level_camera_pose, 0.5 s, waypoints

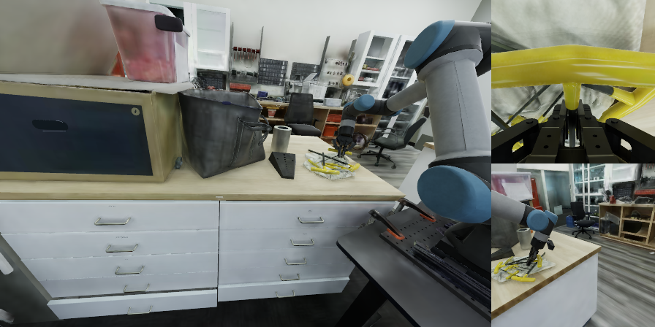R 569 331 864, -19 83 -53, 94 0 -34, 7. Camera 386, 4 45 89, 100 -9 0
R642583466481583447594500466007

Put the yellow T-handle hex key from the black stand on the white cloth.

R643584465481583447594500466000
